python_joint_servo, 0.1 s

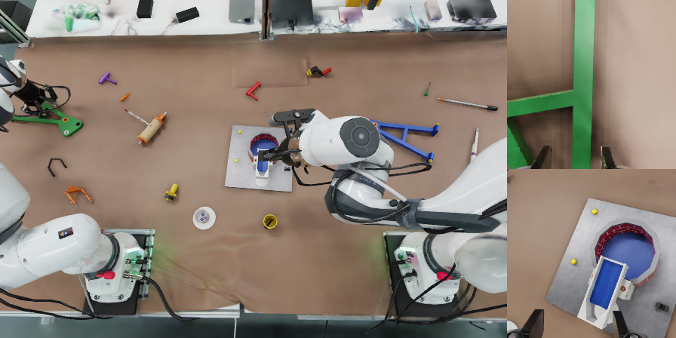R joints 23 -8 39 -142 -6 164 55, 271 -12 240, 28 38 -88, 29 -91 -30, 58. L joints 24 45 11 -92 -12 135 -20, 580 904 25, 0 3 -100, 86 -51 -1, 42. Camera -10 28 930, 33 2 -94, 0 -100 -3
right.servo_j([0.402, -0.132, 0.682, -2.474, -0.104, 2.866, 0.954])
right.gripper.move(0.058)
left.servo_j([0.420, 0.779, 0.192, -1.599, -0.205, 2.365, -0.352])
left.gripper.move(0.042)

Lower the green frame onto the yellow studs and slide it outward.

right.gripper.move(0.059)
left.servo_j([0.425, 0.793, 0.182, -1.592, -0.211, 2.374, -0.339])
left.gripper.move(0.041)
